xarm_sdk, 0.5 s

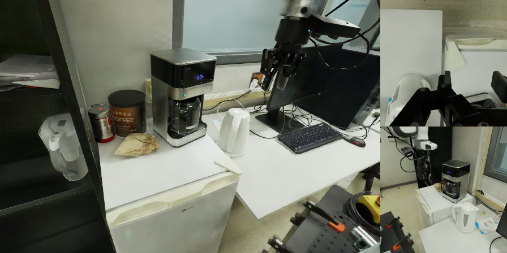R 416 7 482, -1 7 -100, 17 98 7, 56. Camera 159 496 658, 65 -52 -55, -59 -81 7
arm.set_servo_cartesian([415.8, 7.3, 482.4, 176.2, -1.4, 170.1])
arm.set_gripper_position(541)

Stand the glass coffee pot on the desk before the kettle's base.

arm.set_servo_cartesian([455.6, 10.1, 460.9, 164.9, -12.5, 148.8])
arm.set_gripper_position(340)
